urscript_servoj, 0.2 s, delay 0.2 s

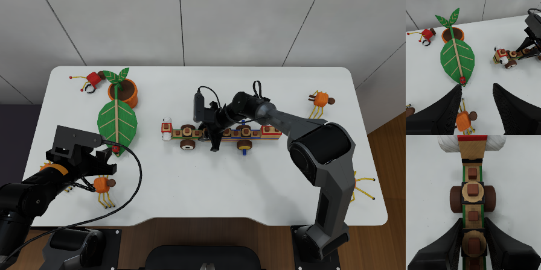R joints 26 120 -74 42 40 -91, 330 -11 59, -1 52 -86, 100 -2 -3, 31. L joints -8 42 -32 -9 42 10, 215 250 236, 64 -21 -74, -26 -96 6, 46. Camera -1 -1 854, 38 -1 -93, -2 -100 1
servoj([0.4551, 2.0949, -1.2829, 0.7359, 0.7047, -1.5850]) # right
rq_move(175) # right
servoj([-0.1355, 0.7276, -0.5634, -0.1506, 0.7374, 0.1703]) # left
rq_move(137) # left

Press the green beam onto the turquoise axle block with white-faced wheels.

servoj([0.4580, 2.0952, -1.2776, 0.7265, 0.6930, -1.5727]) # right
rq_move(137) # right
servoj([-0.1570, 0.7276, -0.5780, -0.1246, 0.7473, 0.1355]) # left
rq_move(136) # left
